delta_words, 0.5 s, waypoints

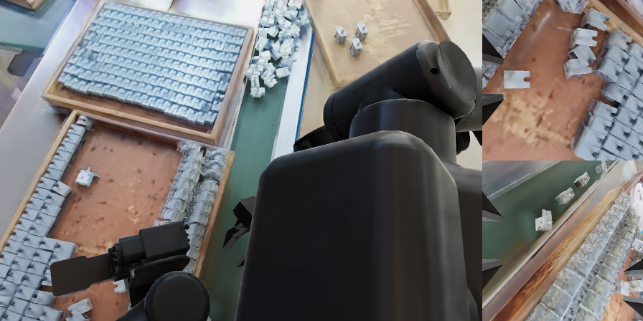R -9 756 130, -56 65 -52, -63 8 77, 39. L -202 680 70, -37 92 -9, -31 -3 95, 32. Camera 830, 0 91 42, 100 0 0

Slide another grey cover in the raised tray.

R left 53 down 19 near 105 tipaway 6 ccw 8 open 1 L right 0 tipaway 0 close 1
